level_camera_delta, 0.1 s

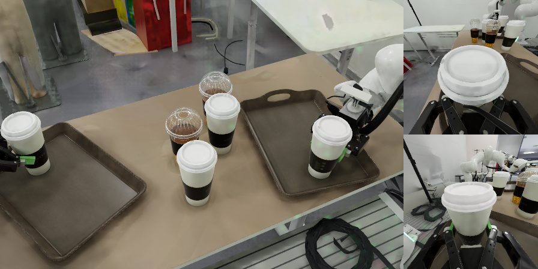R 322 739 680, -66 17 -74, -75 0 67, 73. L -445 748 698, 83 42 37, 41 0 -91, 83. Camera 826, 0 71 71, 100 0 0

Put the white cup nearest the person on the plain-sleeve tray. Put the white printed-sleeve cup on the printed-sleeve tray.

R501500501500499500510 L477497488500500500499
